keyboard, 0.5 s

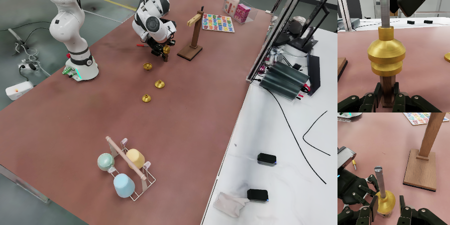R 42 702 1090, 26 69 68, 94 -4 -33, 40. L 33 827 1123, 67 32 -67, -70 -2 -71, 25. Camera 859, 6 80 59, 100 -7 0

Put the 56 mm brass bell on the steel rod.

R> a22 f5 s68 e3 L> x25
